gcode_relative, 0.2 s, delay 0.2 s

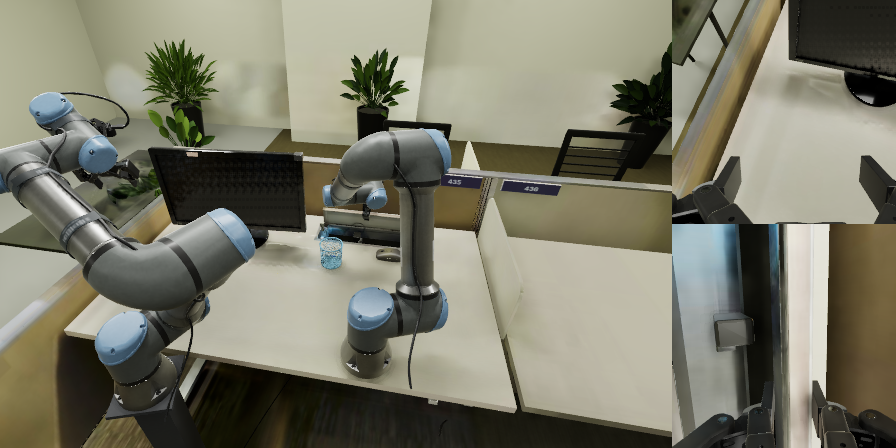R 623 -445 90, 32 -11 -94, 89 -30 34, 28. L 377 369 429, 49 0 -87, 0 -100 -1, 88. Camera -603 -123 921, 81 -12 -57, -15 -99 0

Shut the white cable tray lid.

T1 G91 G1 X-8.4 Y3.0 Z-6.2 A-0.5 B-0.9 C0.1 S27.8
